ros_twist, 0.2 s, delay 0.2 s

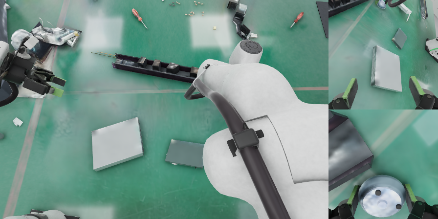R 603 -235 6, -1 0 -100, -56 -83 1, 80. L 437 342 239, 2 -81 -59, -71 -42 56, 91. Camera 120 -39 851, 43 6 -90, 15 -99 0

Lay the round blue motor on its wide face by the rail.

right_twist: {linear: {x: 0.000, y: 0.000, z: -0.002}, angular: {x: 0.00, y: 0.00, z: 0.00}}
right_gripper: {position: 0.040}
left_twist: {linear: {x: 0.000, y: 0.002, z: -0.004}, angular: {x: 0.02, y: 0.02, z: 0.02}}
left_gripper: {position: 0.091}
